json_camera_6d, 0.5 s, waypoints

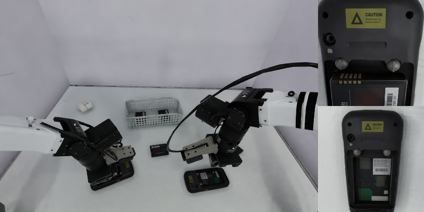R 173 184 524, -10 77 63, -16 -64 75, 0. L -184 229 574, 8 64 77, 40 69 -61, 50. Camera 589, 2 -76 -65
{"right": {"position": [0.173, 0.184, 0.524], "rotation": [-0.982, 0.030, -0.186, -0.162, -0.638, 0.753], "gripper": 0.000}, "left": {"position": [-0.184, 0.229, 0.574], "rotation": [0.913, -0.356, 0.201, 0.401, 0.686, -0.607], "gripper": 0.050}}

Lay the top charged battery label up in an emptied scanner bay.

{"right": {"position": [0.173, 0.184, 0.524], "rotation": [-0.982, 0.030, -0.186, -0.162, -0.638, 0.752], "gripper": 0.000}, "left": {"position": [-0.184, 0.236, 0.580], "rotation": [0.914, -0.322, 0.246, 0.400, 0.626, -0.670], "gripper": 0.039}}
